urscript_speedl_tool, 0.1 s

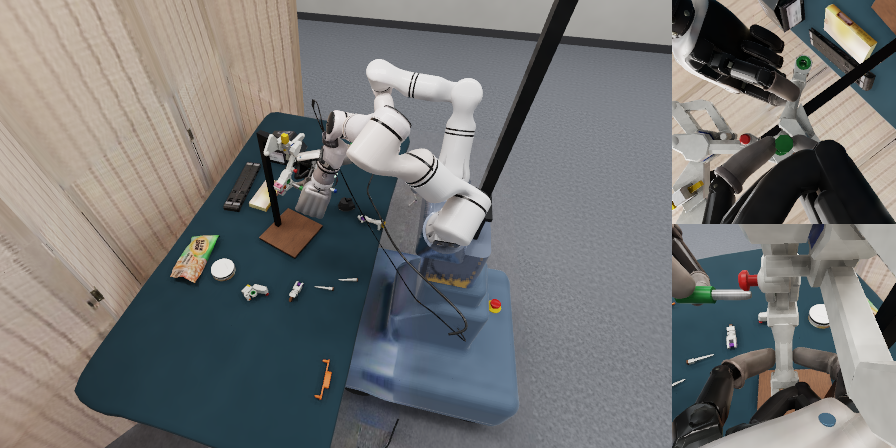R -135 804 840, -50 47 -72, -82 0 57, 14, tips 14 97 113, 4 114 148, -8 77 94, -25 82 78, -43 76 77. L -94 764 774, -50 30 82, -33 81 -49, 11, tips 16 97 111, 44 109 138, 34 76 79, 51 74 70, 61 81 51. Camera 1053, 0 76 64, 100 0 0

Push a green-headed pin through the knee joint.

speedl(in_tool([0.000, 0.000, 0.000, 0.00, 0.00, 0.00]), a=5) # right
rq_move(255) # right
set_thumb([0.000, 0.000, 0.000]) # right
set_index([0.000, 0.000, 0.000]) # right
set_middle([0.000, 0.000, 0.000]) # right
set_ring([0.000, 0.000, 0.000]) # right
set_little([0.000, 0.000, 0.000]) # right
speedl(in_tool([-0.024, -0.015, 0.002, 0.00, 0.00, 0.00]), a=5) # left
rq_move(255) # left
set_thumb([0.000, 0.000, 0.000]) # left
set_index([0.000, 0.000, 0.000]) # left
set_middle([0.000, 0.000, 0.000]) # left
set_ring([0.000, 0.000, 0.000]) # left
set_little([0.000, 0.000, 0.000]) # left
